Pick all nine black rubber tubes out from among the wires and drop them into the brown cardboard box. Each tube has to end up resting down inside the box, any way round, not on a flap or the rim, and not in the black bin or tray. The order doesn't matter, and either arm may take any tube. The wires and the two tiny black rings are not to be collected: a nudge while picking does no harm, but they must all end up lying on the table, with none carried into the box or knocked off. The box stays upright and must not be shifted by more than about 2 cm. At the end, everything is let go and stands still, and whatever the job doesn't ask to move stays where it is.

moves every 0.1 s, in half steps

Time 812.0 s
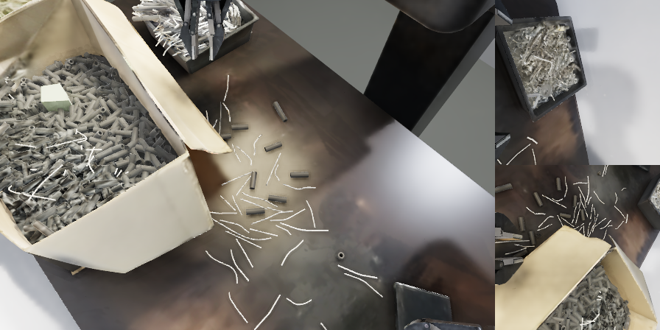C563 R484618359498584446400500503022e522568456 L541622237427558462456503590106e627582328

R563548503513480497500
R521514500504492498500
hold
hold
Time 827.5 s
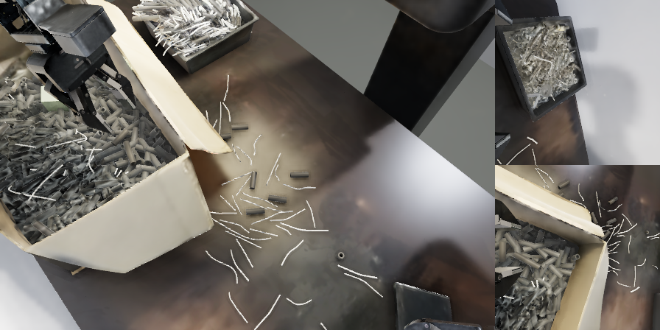C563 R452616331536591478446501416044e463564423 L541622237427558462456503590106e627582328

R508438509e483474520
R502480504e489484509
hold
hold
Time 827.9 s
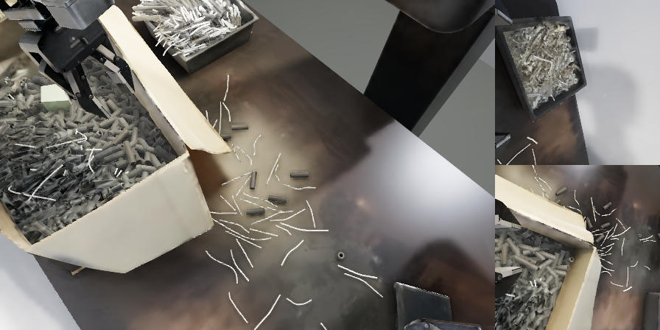C563 R453611331536591478446500416044e461561425 L541622237427558462456503590106e627582328

hold
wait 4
R528480510502490501477
R556460523503480505477
R587476536502474507484
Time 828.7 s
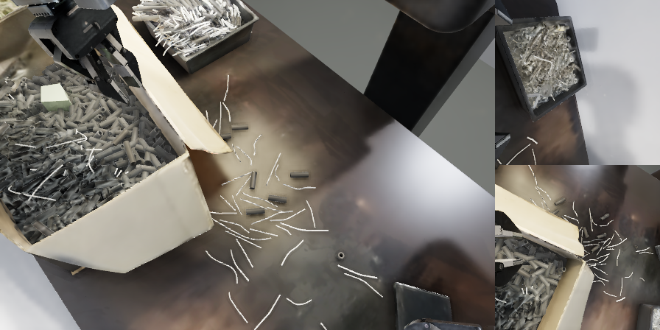C563 R458607333535591481452500412025e460560427 L541622237427558462456503590106e627582328

R606500544503474505500
R609536547505474504500e510490535
R603558545503472505500e511496527
R591580544506472505500
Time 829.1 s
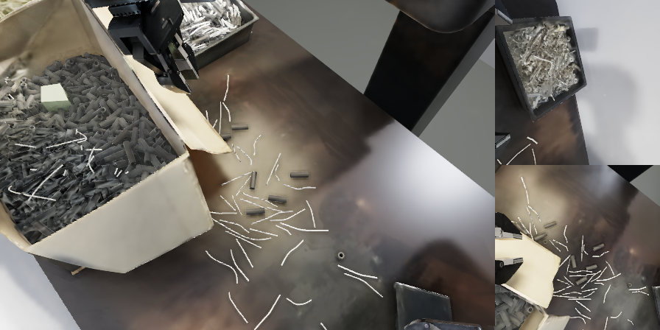C563 R479613342532594489471499404022e463559433 L541622237427558462456503590106e627582328

R586592538505472504500
R575602532505474504500
R569606529505474504500
R558604525503474503500
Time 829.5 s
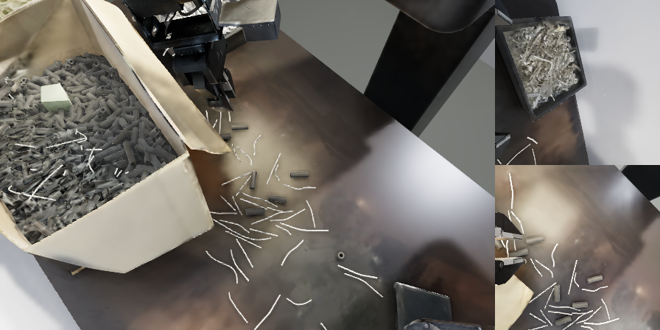C563 R491631347529596495487499401022e467563434 L541622237427558462456503590106e627582328

R552602522503474503500
R536582517503474505500
R527560512502474504500
R512528502500486503500
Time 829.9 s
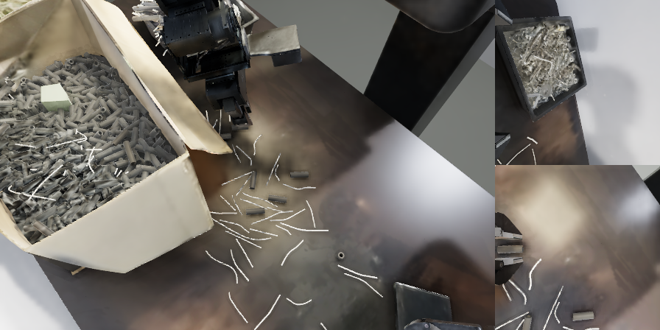C563 R498647350526596502506500400022e470567431 L541622237427558462456503590106e627582328

R503510500
hold
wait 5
R500510500
R500522500
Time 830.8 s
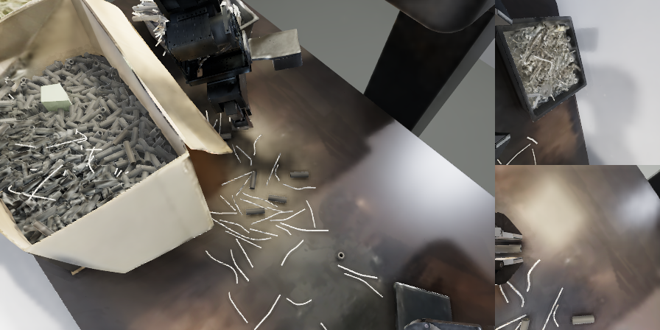C563 R498650350526597502507500400022e470568430 L541622237427558462456503590106e627582328

R502526501
R502522501
R502514501
R502508501
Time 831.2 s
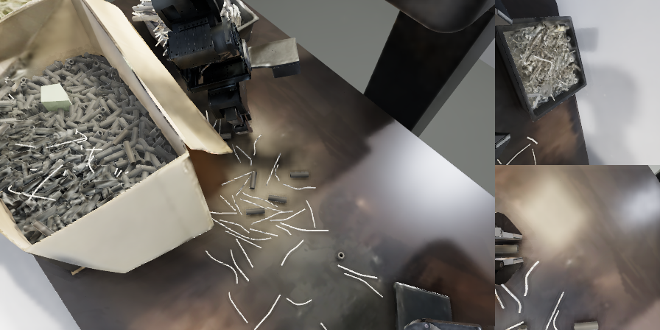C563 R498653350526597502507501400022e471569429 L541622237427558462456503590106e627582328

R501504498500500500478
R501502498500500500478
R502500501500500500488
R500500500500500500492
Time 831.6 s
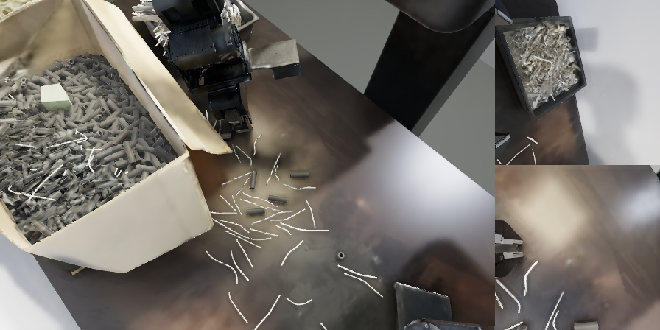C563 R499654350526597502507500400009e471569429 L541622237427558462456503590106e627582328

R502500501500500500492
R502500501500500500492
R500486500
R500472500
R499456502
R499446502
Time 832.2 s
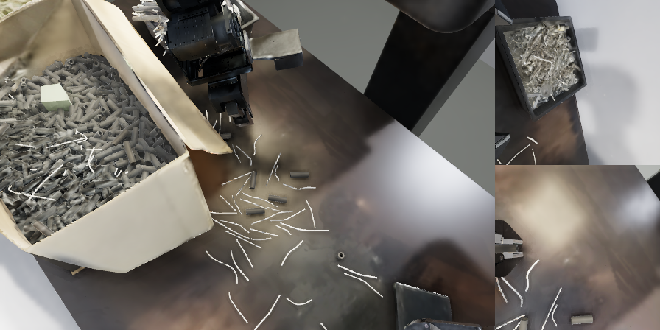C563 R499649350526597503507501400009e470568430 L541622237427558462456503590106e627582328

R497466500
R498488499
hold
hold
R494466501500510497492
